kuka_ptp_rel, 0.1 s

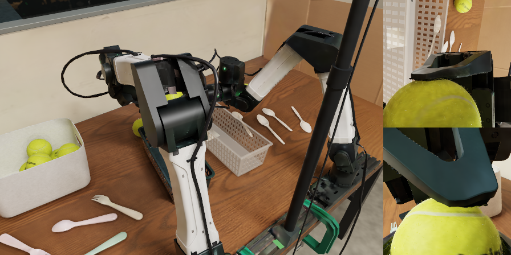R joints 21 112 54 61 -54 16, 399 39 215, 28 96 1, 93 -26 -25, 65. L joints -11 109 92 -44 58 -33, 406 37 229, 11 -87 -48, 8 -47 88, 91. Camera -193 437 655, 63 -49 -60, -61 -79 1

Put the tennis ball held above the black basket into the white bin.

R: GRIP(23.2)
L: PTP_REL {A1 -0.02, A2 -0.03, A3 -0.03, A4 0.04, A5 -0.16, A6 -0.08}
L: GRIP(92.0)
